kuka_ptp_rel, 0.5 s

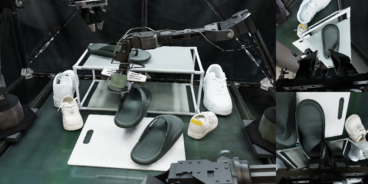R joints -7 31 -23 -1 72 -94, 68 60 100, 2 12 -99, 5 99 12, 6. L joints 49 12 -29 -11 108 -111, 273 184 302, -15 -12 -98, 91 -40 -9, 38. Camera -745 -72 582, 88 8 -48, 9 -100 1

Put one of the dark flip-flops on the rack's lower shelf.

R: PTP_REL {A1 -1.89, A2 0.76, A3 1.82, A4 -5.83, A5 -3.58, A6 -2.06}
R: GRIP(0.0)
L: GRIP(38.3)
